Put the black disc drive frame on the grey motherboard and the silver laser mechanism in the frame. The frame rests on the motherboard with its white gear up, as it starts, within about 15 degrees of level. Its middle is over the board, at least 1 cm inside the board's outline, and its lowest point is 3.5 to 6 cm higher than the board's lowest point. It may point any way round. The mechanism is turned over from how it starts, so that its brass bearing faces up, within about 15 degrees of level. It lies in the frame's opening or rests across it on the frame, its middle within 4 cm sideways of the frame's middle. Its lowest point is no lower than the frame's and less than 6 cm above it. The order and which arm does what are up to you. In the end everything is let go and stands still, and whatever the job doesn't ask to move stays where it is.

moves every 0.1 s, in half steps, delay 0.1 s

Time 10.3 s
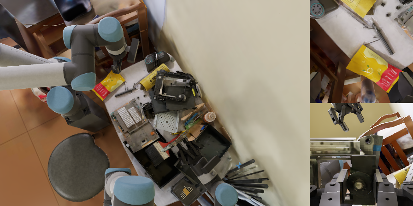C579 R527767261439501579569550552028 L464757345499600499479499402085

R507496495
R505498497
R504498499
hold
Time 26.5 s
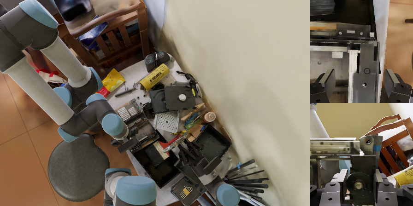C579 R528766260439500579569550553028 L469801261511598482417499444055

L564426494440482482500
L566430495438482482500
L566434497438482482500
L566436497438480484500
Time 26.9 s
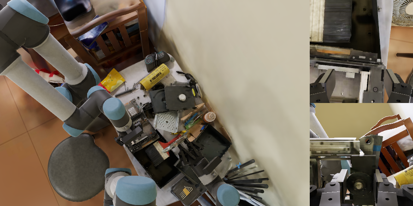C579 R528766260439500579569550553028 L476791260520589460421490439055

L566436499438480484500
L566438499438480484500
L566438499438480484500
L566438499438480484500
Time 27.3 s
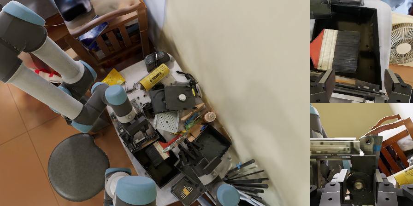C579 R528766260439500579569550553028 L485783259530574440425480437055

L565438501438480484500
L563438500436480483500
L563438500436482483500
L563436500436482483500
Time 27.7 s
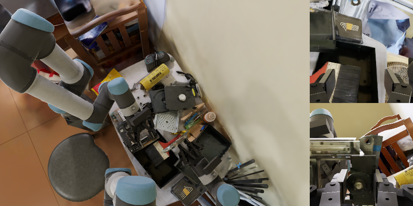C579 R528766260439500579569550553028 L493775258541554426429468438055

L565436501438482484500
L565436501438482484500
L565436501438480484500
L561440500440482484500
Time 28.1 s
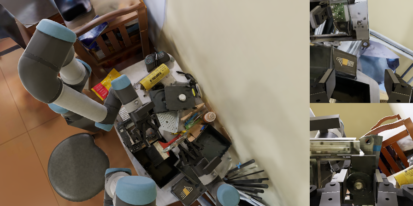C579 R528766260439500579569550553028 L501766258550530419431457442055

L559442500442482484500
L549452501452486486500
L540462502459488490500
L526476501473492493500
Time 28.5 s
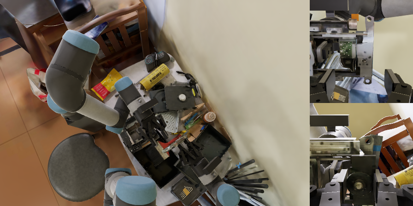C579 R528766260439500579569550553028 L508759258557507418432449448055

L516488501484494497500
L508496500492498498500
L504500499
hold
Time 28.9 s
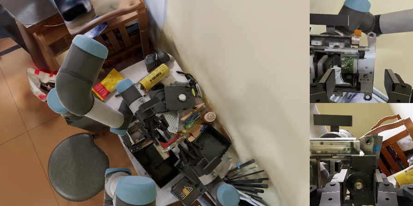C579 R528766260439500579569550553028 L511756258559498419432446451055

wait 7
L505500497
L510500492
L513500488502500502500
L515500487
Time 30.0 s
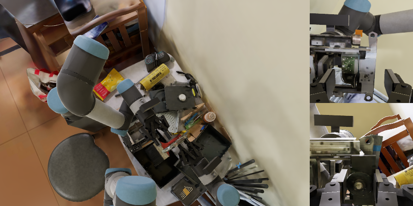C579 R528766260439500579569550553028 L511757257559498419432446451055

L515502485
L515500487
L513500486502500502500
L513500488
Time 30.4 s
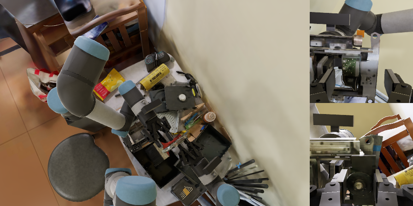C579 R528766260439500579569550553028 L513757256559499419432445451055

L513500488
L510500492
L508498491
L507498493
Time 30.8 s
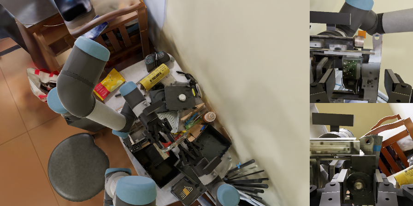C579 R528766260439500579569550553028 L514757254559500419433445451055

L507500493
L507500493
L505500493
L505500493
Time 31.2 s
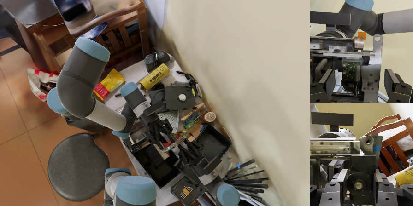C579 R528766260439500579569550553028 L515757254559500419432445451055

L505500493
L507500493
L507500493
L507500493
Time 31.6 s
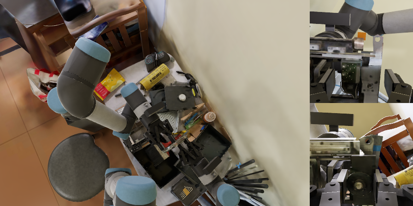C579 R528766260439500579569550553028 L515757253559500419432445451055

L507500493
L505502493
L505502493
L505502495
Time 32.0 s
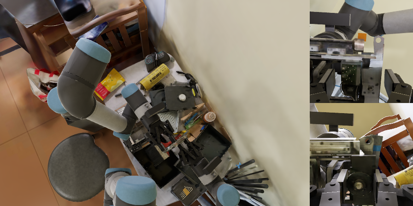C579 R528766260439500579569550553028 L516757252559500419432445451055

L503500496
L502500498500500502460
L502500498500500502460
L502500498500500502460
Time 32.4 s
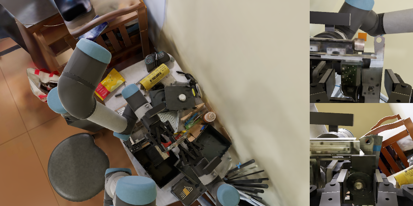C579 R528766260439500579569550553028 L517757252559500419433445451055

hold
L500500500500500500460
L500500500500500500460
L500500500500500500460
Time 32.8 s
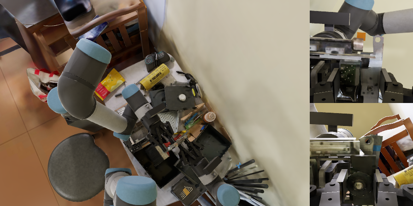C579 R528766260439500580569550553028 L517757251559500419433444451042

hold
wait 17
R498498500500500498514
R498498500500500498513
R498498500500500498513
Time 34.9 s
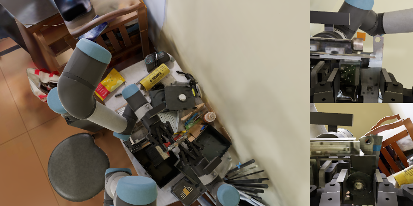C579 R528766260439500580569550553028 L517757251559500419433444451042

R498498500500500498513
R498498500500500500510
hold
hold
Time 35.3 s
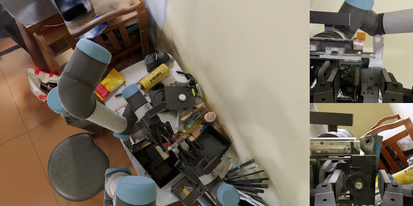C579 R528766260439500580569550553041 L517757251559500419433445451042

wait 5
R506500491 L494500509
R514500482 L486500518
R519502477 L480504527499494506490
R522502472 L475510534497488514490
R521502478 L478510530497488514490
R521502476 L478518526497480524490
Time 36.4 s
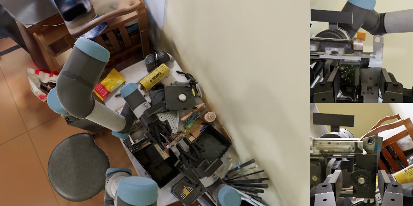C579 R529766258439500580569550553041 L515757253559501420434444451042

R523502474 L480524520496474532490
R524492472 L480530518496468540490
R524484470 L480534517495464544490
R521482476 L483530515497468538490
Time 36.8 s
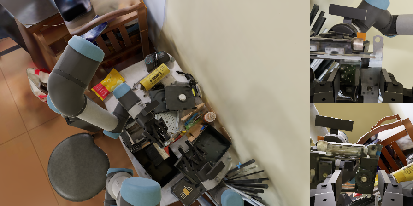C579 R531766255439500580569550553041 L513760256566506425445436446042

R521476476 L483528515497470536490
R523474476 L485528513495472534490
R523472476 L485526513495472534490
R523468474 L485528513495470536490
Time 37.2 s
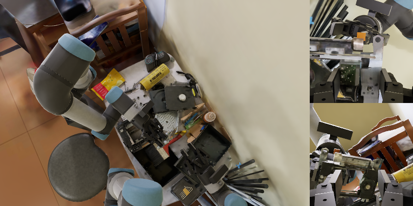C579 R534763252439499580569550553041 L511763257573517434464428441042

R524466472 L483530513495470536490
R522468474 L485528513497472534490
R521470476 L483532515497468538490
R519470475 L481534515496466542490
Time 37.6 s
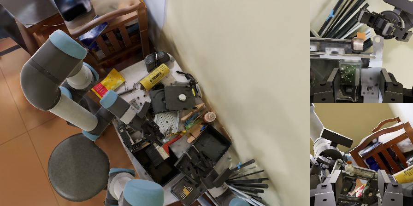C579 R536759249439499580568550553041 L509767259578528444484422439042

R516478483 L478538516495462546490
R511484488 L478540518494460550490
R507490493 L476542518494458550490
R505494497 L476542520494456552490
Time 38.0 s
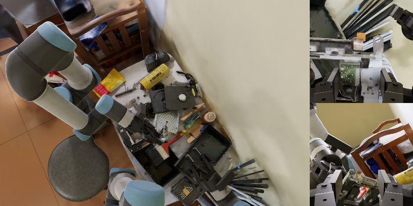C579 R538757247439499580568551553041 L507770260579540453505420440042

R504496499 L476542520494456552490
R504498499 L474542519494456552490
L476540518494456552490
L476538518494456552490
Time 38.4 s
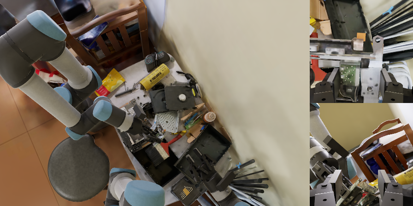C579 R538756246439499580569550553041 L504776262575558467536424446042

L476538516494456552490
L476536516494456552490
L475536515494456552490
L475536515494458552490
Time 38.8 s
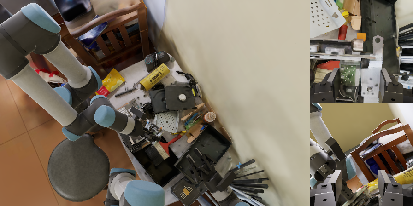C579 R539756246439500580569550553041 L501781264565573478560433457042

L475536515494458552490
L474536517494456552490
L476536516494456552490
L476538516494456552490
